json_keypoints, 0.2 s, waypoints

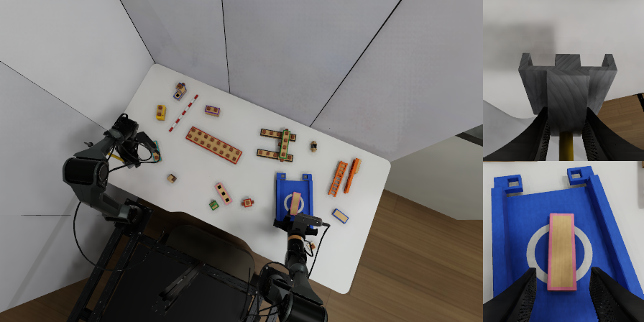R 269 -276 73, 69 13 -72, 20 -98 1, 44. L 184 443 83, -43 20 -88, -43 -90 0, 26. Camera 153 -96 1151, 20 10 -97, 42 -91 0
{"right": {"points": [186.7, -291.5, 159.1, 262.6, -244.0, 73.0, 275.3, -307.1, 73.4]}, "left": {"points": [235.9, 418.7, 188.3, 174.6, 422.6, 82.8, 194.1, 464.0, 82.9]}}

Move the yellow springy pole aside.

{"right": {"points": [186.6, -291.4, 159.1, 262.4, -243.6, 73.0, 275.2, -307.4, 73.4]}, "left": {"points": [220.9, 463.1, 169.9, 163.4, 459.6, 64.2, 165.6, 479.5, 64.2]}}
